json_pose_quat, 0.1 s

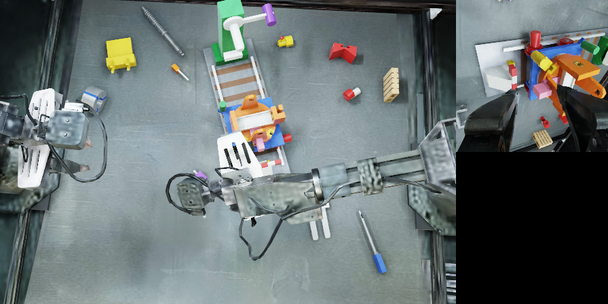R 9 -22 126, 45 3 -89, 84 34 43, 40. L -17 255 217, -2 -49 -87, 100 0 -2, 33. Camera -184 7 948, 25 1 -97, 5 -100 1
{"right": {"position": [0.009, -0.022, 0.126], "rotation": [0.182, 0.556, 0.798, 0.145], "gripper": 0.040}, "left": {"position": [-0.017, 0.255, 0.217], "rotation": [0.171, 0.681, 0.687, -0.186], "gripper": 0.033}}

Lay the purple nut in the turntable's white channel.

{"right": {"position": [0.010, -0.015, 0.122], "rotation": [0.178, 0.490, 0.846, 0.111]}, "left": {"position": [-0.017, 0.252, 0.218], "rotation": [0.170, 0.682, 0.688, -0.182], "gripper": 0.034}}
